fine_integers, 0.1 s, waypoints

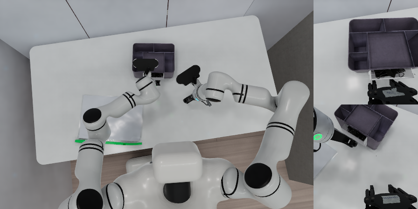R 321 -150 124, 14 7 -99, 46 -89 0, 43. L 429 18 52, 31 -4 -95, -14 -99 0, 42. Camera 119 28 1183, 17 -2 -98, -13 -99 0
32093,-15030,12414,-30083,-7255,-2361,4263,42875,1839,5249,30743,-2186,4905,4212

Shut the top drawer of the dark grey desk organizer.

32092,-15032,12413,-30067,-7245,-2325,4303,44619,1426,5130,30736,-2115,4853,4366
